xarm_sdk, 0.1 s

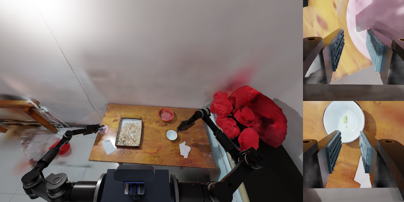R 495 -339 173, 10 20 -97, 25 -95 -18, 24. L 599 469 31, 54 -47 -69, -41 58 -71, 30. Camera -46 -56 1266, 64 -1 -77, 1 -100 2
right.set_servo_cartesian([495.0, -339.1, 173.3, -169.8, -8.2, 13.1])
right.set_gripper_position(244)
left.set_servo_cartesian([598.9, 468.5, 31.0, -134.3, 6.9, -137.8])
left.set_gripper_position(297)

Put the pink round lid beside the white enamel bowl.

right.set_servo_cartesian([495.1, -339.3, 173.3, -169.8, -8.2, 13.0])
right.set_gripper_position(258)
left.set_servo_cartesian([595.0, 472.0, 31.1, -134.8, 7.3, -138.1])
left.set_gripper_position(306)
